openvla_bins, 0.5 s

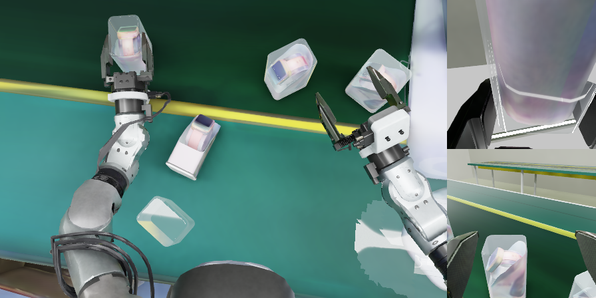R 183 -93 692, -45 -88 15, 89 -45 5, 81. L -170 -189 804, -7 -100 5, -100 7 1, 54. Camera 874, -4 -15 -99

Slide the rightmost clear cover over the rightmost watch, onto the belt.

128 128 128 128 128 128 255 128 128 128 128 129 128 255
